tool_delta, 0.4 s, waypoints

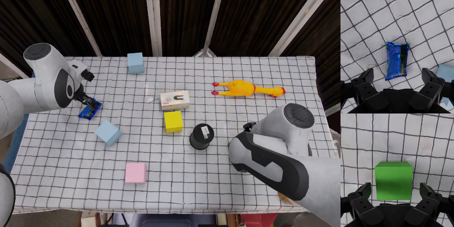R 297 746 161, -1 100 -1, 5 -1 -100, 85. L -346 753 348, 0 100 0, 87 0 -50, 85. Camera 838, 1 93 37, 100 -1 0

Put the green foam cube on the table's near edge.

R501497528502500499500 L500500500500500500499
